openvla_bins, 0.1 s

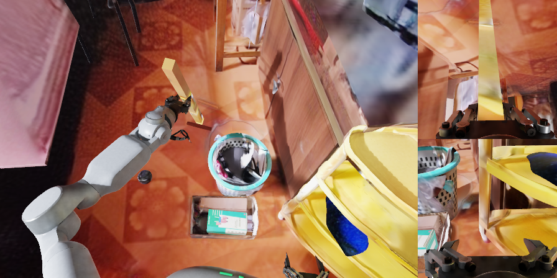R 315 398 931, 7 -43 90, 100 9 -4, 97. L -92 -173 1094, 27 -50 82, -95 -26 15, 33. Camera 1246, 0 -50 -86

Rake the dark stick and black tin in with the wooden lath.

128 128 128 128 128 128 255 125 135 124 127 128 128 0
